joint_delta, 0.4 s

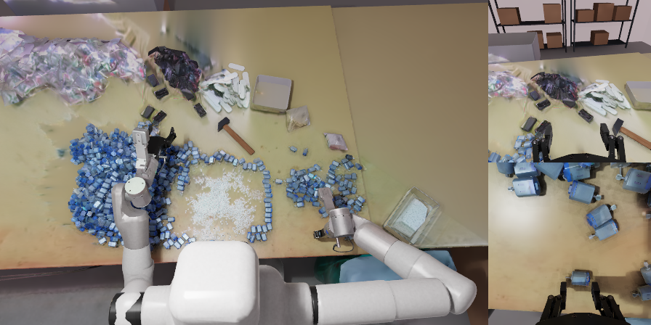R joints 67 87 -104 -124 123 42 -45, 226 -339 30, 3 1 -100, 8 -100 0, 36. L joints -10 14 -2 -116 -18 51 -1, 566 233 264, 95 -14 -26, -14 -99 3, 70. Camera 22 -42 1291, 38 -1 -93, -3 -100 0

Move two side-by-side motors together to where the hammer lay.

R519427515425536529411514
